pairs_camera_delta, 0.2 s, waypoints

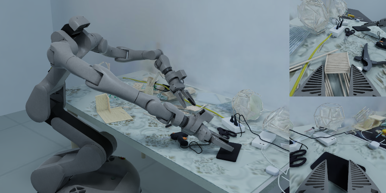R 384 224 1584, 86 46 24, 8 34 -94, 63. L 265 50 2040, 47 80 -38, -72 9 -69, 79. Camera 792, 0 -94 -34

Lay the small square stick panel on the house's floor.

R: position x=+0 y=+0 z=-1 grip=+1 | L: position x=-20 y=+3 z=-9 rotation rx=+0.4 ry=+0.4 rz=+0.2 grip=-8
